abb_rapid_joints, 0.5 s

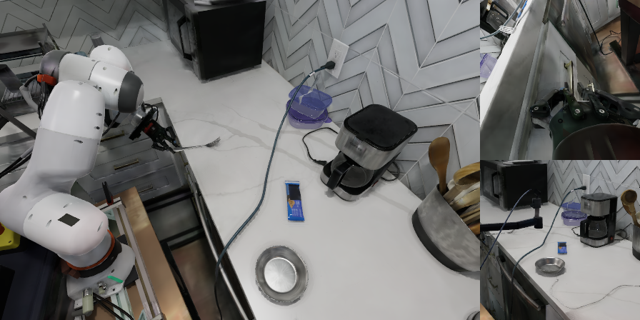R joints 37 47 32 -102 -62 87 32, 362 358 -127, 39 -74 -55, -77 8 -64, 24. Camera 229 -419 651, 35 55 -76, 84 -54 0
MoveAbsJ [37.0,46.5,31.6,-102.4,-61.6,86.7,31.9], vmax, fine, tool0;
g_MoveTo 24.3;

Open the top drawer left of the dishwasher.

MoveAbsJ [33.9,45.6,31.0,-107.0,-63.4,91.8,33.5], vmax, fine, tool0;
g_MoveTo 24.0;
